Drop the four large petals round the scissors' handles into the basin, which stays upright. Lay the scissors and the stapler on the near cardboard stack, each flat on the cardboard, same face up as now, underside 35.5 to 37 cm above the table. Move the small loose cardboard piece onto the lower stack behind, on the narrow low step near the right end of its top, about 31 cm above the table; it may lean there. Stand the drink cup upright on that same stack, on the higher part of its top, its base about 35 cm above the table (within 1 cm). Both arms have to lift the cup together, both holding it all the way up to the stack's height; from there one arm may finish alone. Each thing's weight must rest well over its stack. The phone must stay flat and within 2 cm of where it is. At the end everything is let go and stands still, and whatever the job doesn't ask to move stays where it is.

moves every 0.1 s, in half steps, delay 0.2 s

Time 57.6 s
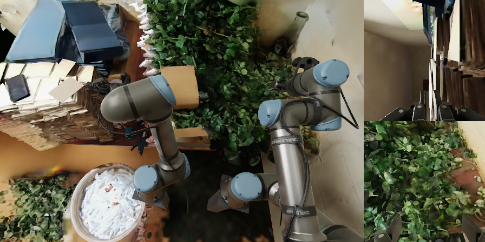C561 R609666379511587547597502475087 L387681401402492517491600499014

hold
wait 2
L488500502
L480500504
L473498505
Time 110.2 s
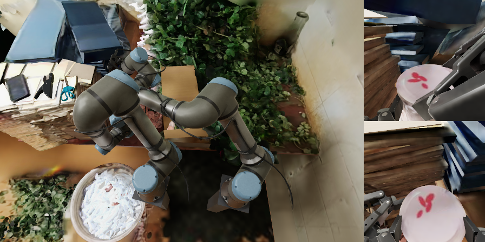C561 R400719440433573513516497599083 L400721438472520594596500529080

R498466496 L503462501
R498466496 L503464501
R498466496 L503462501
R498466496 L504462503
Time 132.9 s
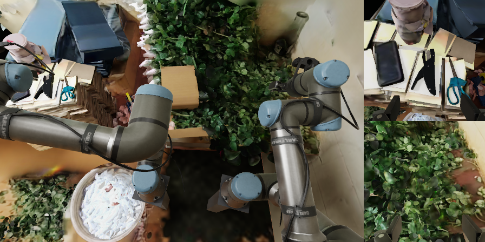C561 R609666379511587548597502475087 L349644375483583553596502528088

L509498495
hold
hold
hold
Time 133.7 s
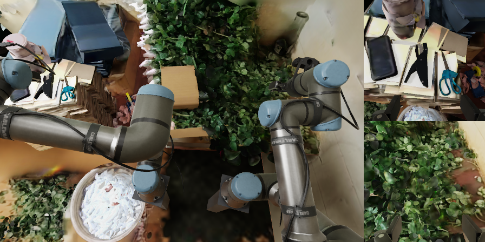C561 R609666379511587548597502475087 L353644372486585551597500526088

hold
hold
hold
hold
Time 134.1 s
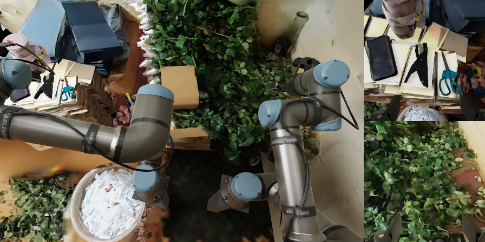C561 R609666379511587548597502475087 L353644372487585551597500526088

hold
hold
hold
hold
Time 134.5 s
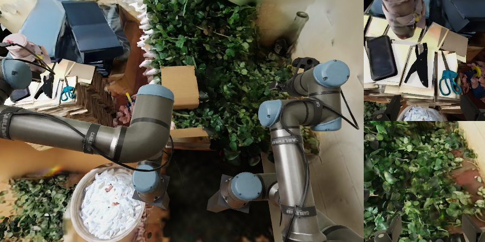C561 R609666379511587548597502475087 L353644372487585551597500526088

done
